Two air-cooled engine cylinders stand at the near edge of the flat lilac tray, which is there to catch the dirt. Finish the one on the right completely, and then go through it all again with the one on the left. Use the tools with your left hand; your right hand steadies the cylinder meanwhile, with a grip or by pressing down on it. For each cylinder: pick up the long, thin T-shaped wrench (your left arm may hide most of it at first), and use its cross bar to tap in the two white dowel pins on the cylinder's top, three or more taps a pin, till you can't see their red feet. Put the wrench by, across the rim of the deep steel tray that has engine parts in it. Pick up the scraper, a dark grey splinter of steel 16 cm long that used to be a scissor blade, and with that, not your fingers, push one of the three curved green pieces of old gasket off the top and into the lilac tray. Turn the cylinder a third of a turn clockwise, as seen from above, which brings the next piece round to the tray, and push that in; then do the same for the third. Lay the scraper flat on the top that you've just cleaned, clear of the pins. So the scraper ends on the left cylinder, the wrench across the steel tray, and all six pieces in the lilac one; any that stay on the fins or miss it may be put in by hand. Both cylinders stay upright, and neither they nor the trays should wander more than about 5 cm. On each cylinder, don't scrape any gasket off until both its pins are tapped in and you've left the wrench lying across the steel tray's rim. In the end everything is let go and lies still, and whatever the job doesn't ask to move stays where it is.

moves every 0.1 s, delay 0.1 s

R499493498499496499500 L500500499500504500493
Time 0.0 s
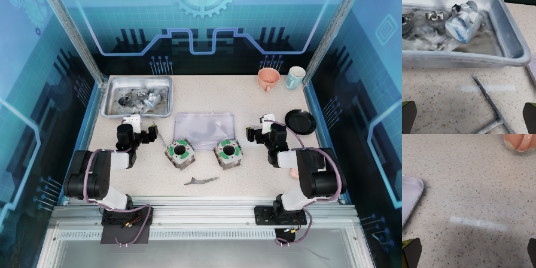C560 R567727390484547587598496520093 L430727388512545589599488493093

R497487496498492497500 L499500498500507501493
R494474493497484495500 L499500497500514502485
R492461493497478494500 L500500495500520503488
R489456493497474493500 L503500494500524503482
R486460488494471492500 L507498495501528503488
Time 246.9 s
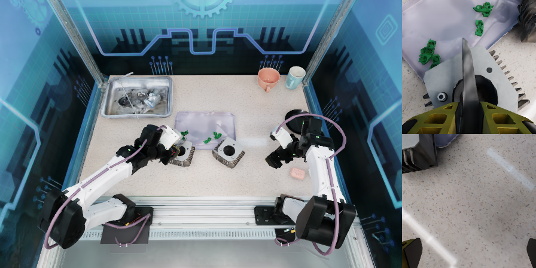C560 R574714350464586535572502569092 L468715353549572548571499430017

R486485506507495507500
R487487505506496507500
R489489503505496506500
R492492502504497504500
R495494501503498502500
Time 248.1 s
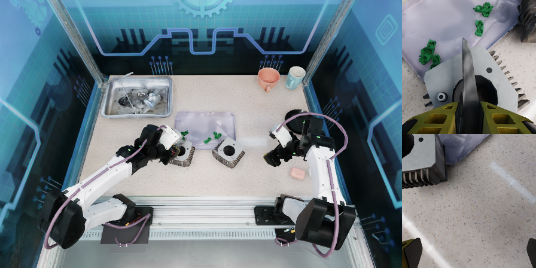C560 R570710352456581538569503573092 L468715353550572548571499429017

L512507508
L511507509
L510505510
L510502511
L510503511
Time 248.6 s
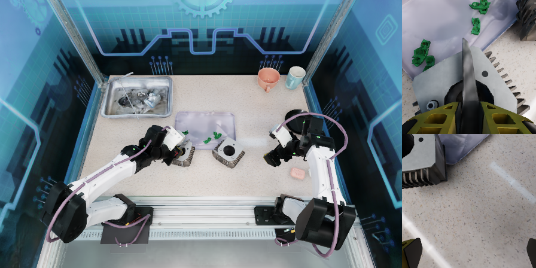C560 R570710352456581538569503573092 L471717354549573547570499428017

L508505509
L506506508
L504505507
L503508505
L503509504
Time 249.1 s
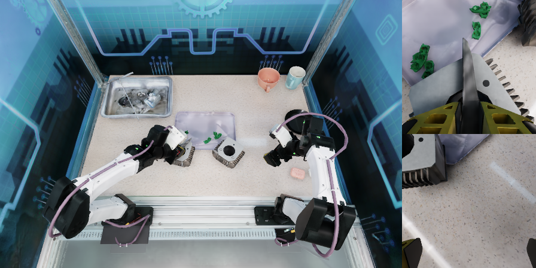C560 R570710352456581538569503573092 L472719355550572548570500429017

L502508503
L502506503
L502504503
L503504503
L503504503
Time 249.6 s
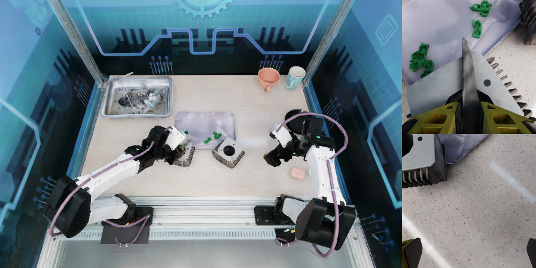C560 R571710352457582538569503572092 L472720356550572548570500429017

L502504503
L501503503
L501502502
hold
hold
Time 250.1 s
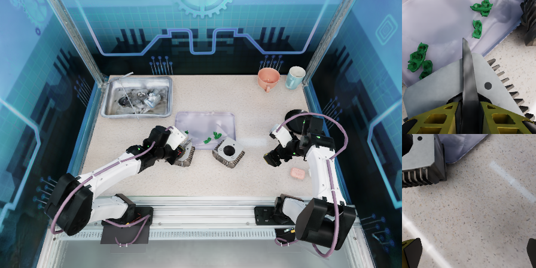C560 R571710352457582538569503572092 L473721356549572548571499429017

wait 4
L500501500
L500501500500500500514
L500502500500500500509
L499502499500500500508
L499502499
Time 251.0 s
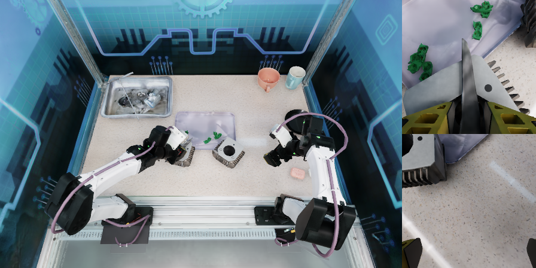C560 R571710352457582538569503572092 L473721356550572549571499429026

L499502499
L499501499
L499501499
L499498499
L499495499
L498487499499500500507
L498479499499500500507
L493466498499499500524
L490453498500498500520
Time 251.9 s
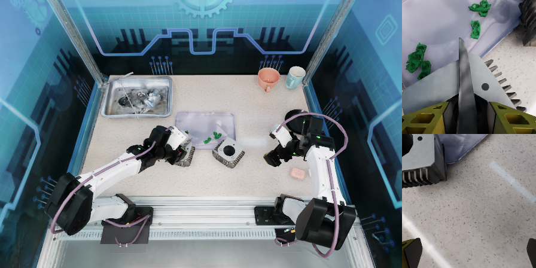C560 R571710352457582538569503572092 L474720356549573547570499429037

L476455501501494499524
L463466503500491500514
L458481502498490501508
L457487502498490502511
L459486503499492501511
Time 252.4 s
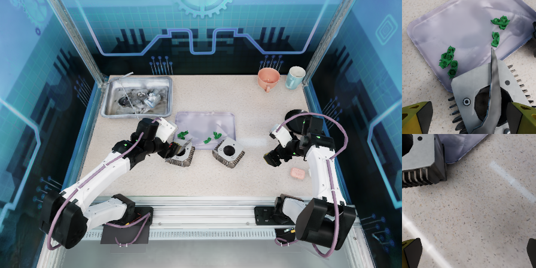C560 R571710352457582538569503572092 L461708359542572555580499440070

L461484504500492500506
L464484503500493499511
L470484501501495499511
L474483501501497499506
L480482500502499499500
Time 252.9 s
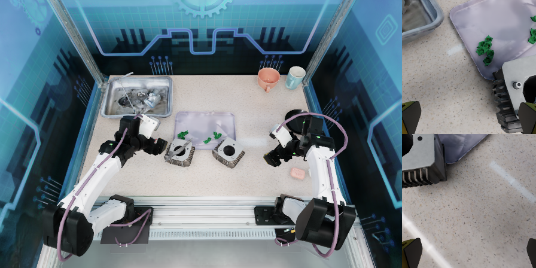C560 R571710352457582538569503572092 L445707362531573561589500455086

L487483499502501498500
L491483499502501498507
L493483499502502498507
L494483499502502498500
L494483499502502498500
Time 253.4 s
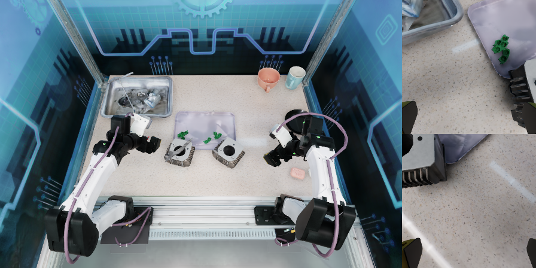C560 R571710352457582538569503572092 L439707363528573563592499460092

L495483499502502499500
L495483499502502499500
L495483499502502499500
L498485498502502498500
L501486497502503498500
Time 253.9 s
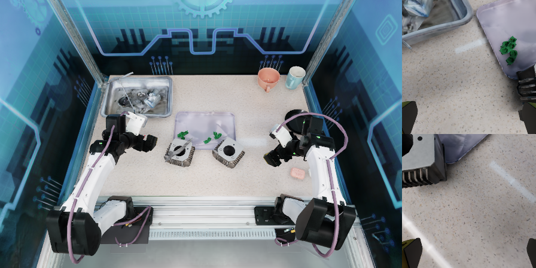C560 R571710352457582538569503572092 L435706364526572564593500463092

L504486497502504498500
L503486497502504499500
L503486497502504499500
L503486497502504499500
L503487497502503499500
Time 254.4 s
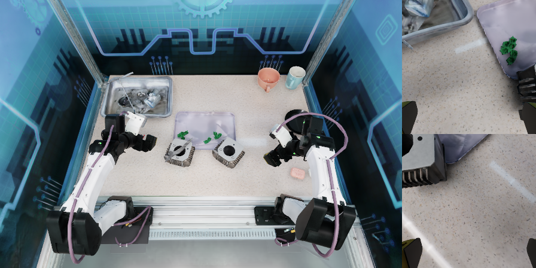C560 R571710352457582538569503572092 L436704364527572564592499462092

L502491498
L501497498
hold
hold
hold
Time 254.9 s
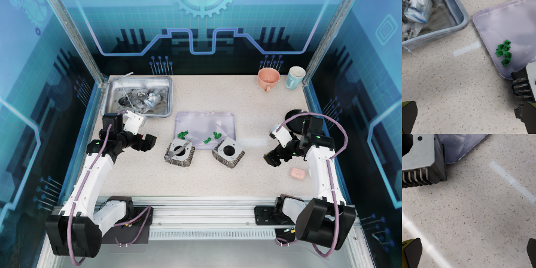C560 R571710352457582538569503572092 L436702363529571564591499460092

hold
hold
hold
hold
hold
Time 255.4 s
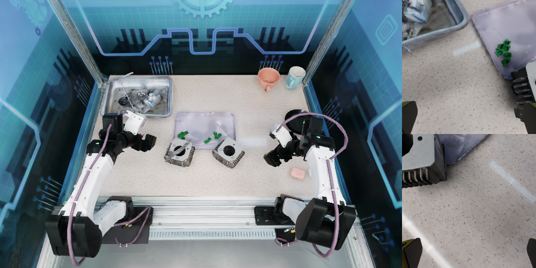C560 R571710352457582538569503572092 L436702363529571564591499460092

hold
hold
hold
hold
hold
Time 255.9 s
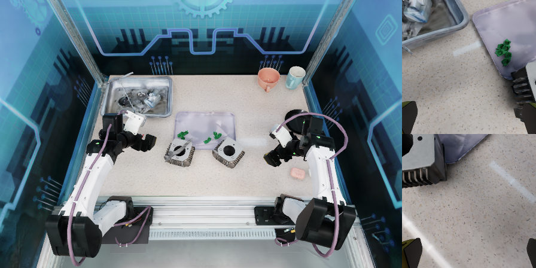C560 R571710352457582538569503572092 L436702363529571564591499460092

hold
hold
hold
hold
hold
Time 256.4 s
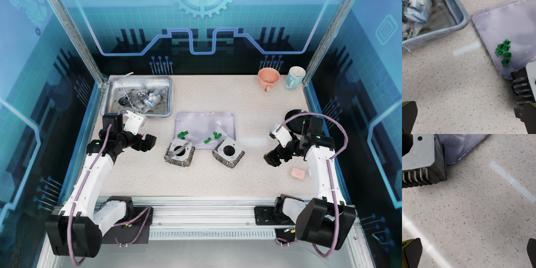C560 R571710352457582538569503572092 L436702363529571564591499460092

done
